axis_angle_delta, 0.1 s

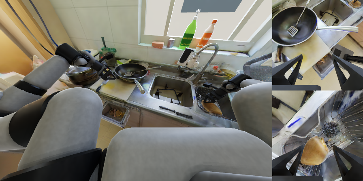R 442 -525 6, 13 6 -99, 46 -89 0, 89. L 507 228 204, 31 -56 -77, -88 -48 0, 89. Base. Camera 64 62 501, 70 0 -72, 0 -100 0

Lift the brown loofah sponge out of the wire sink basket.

right position: -0.1 0.5 -0.5; rotation: 0.94 -0.24 -0.24 0.9; gripper: 9.0
left position: 0.0 0.0 0.0; rotation: 0.27 -0.79 0.55 0.1
